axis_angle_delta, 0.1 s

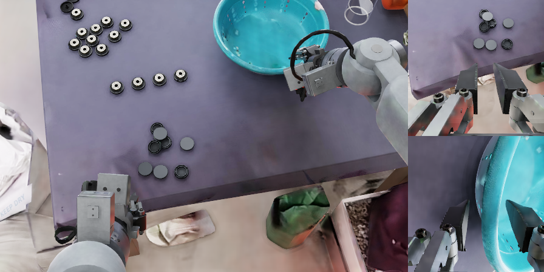R 687 -310 63, 58 16 -80, 77 20 61, 40. L 402 95 205, 62 -16 -77, -25 -97 0, 19. Camera 104 22 1025, 42 -9 -90, -20 -98 0

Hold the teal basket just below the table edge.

right position: 0.2 -0.1 -0.5; rotation: -0.66 0.08 -0.75 0.7; gripper: 0.0
left gripper: 1.9
